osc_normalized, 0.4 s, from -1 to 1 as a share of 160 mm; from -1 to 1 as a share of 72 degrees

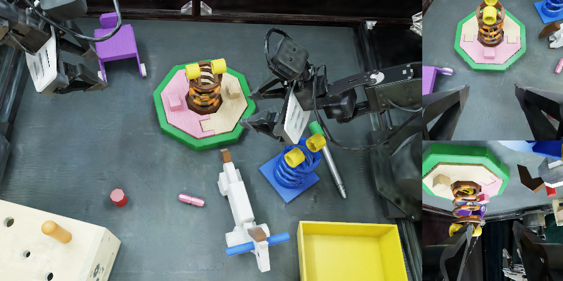R 71 -103 147, 23 75 -62, -93 35 8, 54. L 101 158 207, 20 -62 -76, -95 -31 1, 50. Camera -261 -11 699, 44 -4 -90, 1 -100 5

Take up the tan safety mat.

[0.251, -0.020, -0.094, -0.036, -0.049, 0.152, -0.82, 0.000, 0.000, 0.000, 0.000, 0.000, 0.000, -0.69]
